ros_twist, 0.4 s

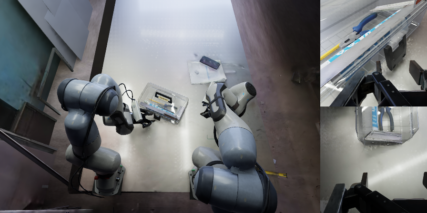R 340 -262 235, 16 39 -91, 92 -39 0, 88. L 350 50 40, 31 -79 -53, -94 -35 -2, 50. Camera -169 -17 1214, 46 1 -89, 5 -100 1

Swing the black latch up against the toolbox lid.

right_twist: {linear: {x: 0.000, y: 0.000, z: 0.000}, angular: {x: 0.00, y: 0.00, z: 0.00}}
right_gripper: {position: 0.088}
left_twist: {linear: {x: -0.026, y: -0.053, z: 0.000}, angular: {x: 0.00, y: 0.00, z: 0.00}}
left_gripper: {position: 0.050}
